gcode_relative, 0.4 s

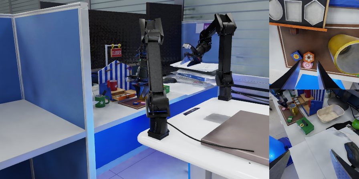R 285 -358 167, 43 66 -62, 84 -54 1, 87. L 301 51 40, 8 14 -99, 0 -99 -14, 37. Camera -442 910 365, 65 -71 -25, -74 -68 0

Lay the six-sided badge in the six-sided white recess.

T1 G91 G1 X0.0 Y0.0 Z0.0 A0.0 B0.0 C0.0 S87.6
T2 G91 G1 X0.5 Y1.9 Z-10.0 A-0.4 B-0.3 C0.5 S37.9
